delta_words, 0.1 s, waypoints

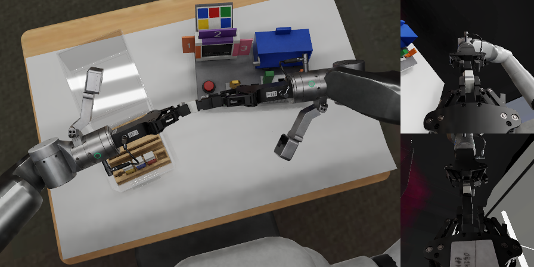R 33 796 266, -98 -6 -18, 14 -87 -48, 22. L -33 799 248, 92 -8 39, 12 -87 -48, 13. Camera 1058, 0 97 25, 100 0 0

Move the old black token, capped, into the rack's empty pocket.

R right 24 down 2 away 11 tipaway 0 close 1 L left 8 up 1 near 2 tipaway 0 close 13
